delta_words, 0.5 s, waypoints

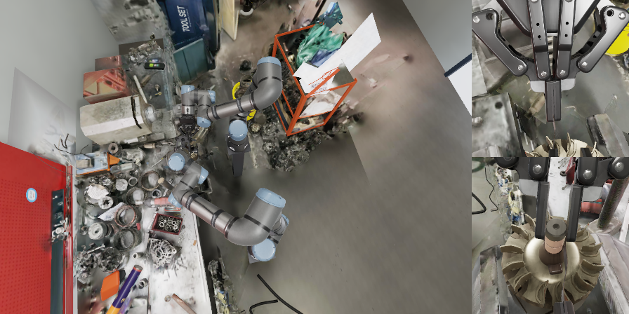R -290 1250 523, -6 65 -76, -99 -13 -3, 3. L -280 1215 466, -2 83 56, 100 6 -6, 18. Camera 2312, 0 95 32, 100 0 0

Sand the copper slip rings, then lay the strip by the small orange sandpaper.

R left 3 up 14 away 29 tipaway 0 close 3 L up 36 near 25 tipaway 0 open 26
